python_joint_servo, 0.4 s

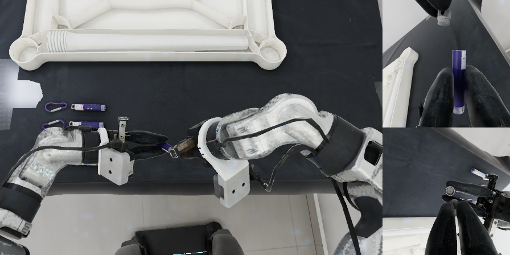R joints -93 -59 60 -4 -24 -57 52, 264 -22 165, 12 48 -87, -46 80 38, 3. L joints -55 47 -44 24 -21 -38 -54, 284 17 114, 1 -94 -35, -81 20 -56, 12. Camera 149 -8 719, 26 -5 -96, -11 -99 3
right.servo_j([-1.619, -1.038, 1.046, -0.078, -0.414, -0.986, 0.904])
right.gripper.move(0.003)
left.servo_j([-0.963, 0.827, -0.772, 0.416, -0.372, -0.661, -0.950])
left.gripper.move(0.012)

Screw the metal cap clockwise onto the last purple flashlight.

right.servo_j([-1.706, -0.941, 1.095, -0.008, -0.467, -1.098, 0.950])
right.gripper.move(0.000)
left.gripper.move(0.000)
